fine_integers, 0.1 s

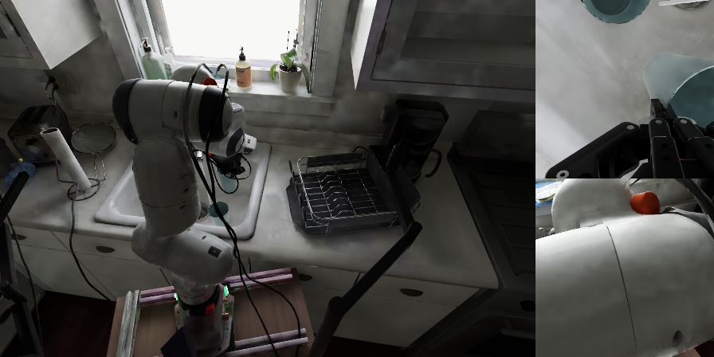R 474 -141 244, 9 7 -99, 84 54 12, 3. Camera -383 -137 1094, 69 -12 -72, -17 -98 0
47422,-14111,24406,14810,27113,1683,327

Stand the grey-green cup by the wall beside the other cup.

47169,-13555,19677,14704,27016,1534,0
